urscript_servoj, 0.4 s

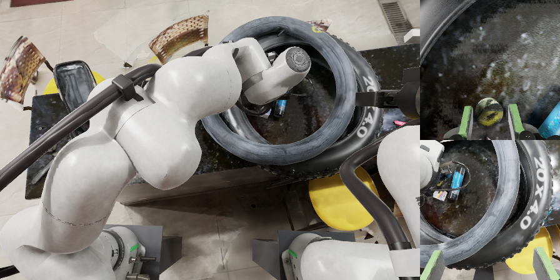R joints -2 -62 -6 -160 -3 126 -5, 350 -353 396, 46 -1 -89, 3 -100 2, 91. L joints -38 47 -7 -89 26 138 -82, 544 -168 25, 21 9 -97, 37 -93 -1, 42. Camera 65 -4 923, 32 3 -95, 3 -100 -2
servoj([-0.0424, -1.0839, -0.1101, -2.7989, -0.0590, 2.1952, -0.0908]) # right
rq_move(0) # right
servoj([-0.6604, 0.8196, -0.1281, -1.5568, 0.4597, 2.4148, -1.4270]) # left
rq_move(138) # left

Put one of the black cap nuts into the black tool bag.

servoj([-0.6410, 0.6321, -0.1430, -1.6434, 0.3696, 2.3242, -1.4465]) # left
